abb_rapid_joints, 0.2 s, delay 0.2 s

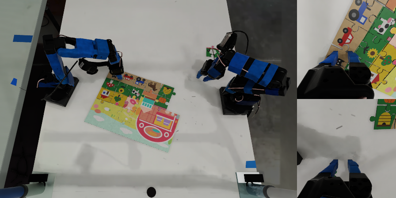R joints 36 -49 62 66 17, 69 -191 59, 11 18 -98, 28 94 20, 17. L joints -34 12 19 56 -96, 67 110 24, 2 -6 -100, -98 -22 -1, 17. Camera -262 -18 636, 37 2 -93, 8 -100 1
T_ROB_R: MoveAbsJ [35.6,-49.2,61.6,65.9,17.2], vmax, fine, tool0;
T_ROB_R: g_MoveTo 17.3;
T_ROB_L: MoveAbsJ [-34.1,11.6,18.5,56.1,-95.8], vmax, fine, tool0;
T_ROB_L: g_MoveTo 17.4;

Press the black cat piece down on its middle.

T_ROB_R: g_MoveTo 17.1;
T_ROB_L: MoveAbsJ [-35.9,0.9,33.3,46.2,-65.7], vmax, fine, tool0;
T_ROB_L: g_MoveTo 17.3;
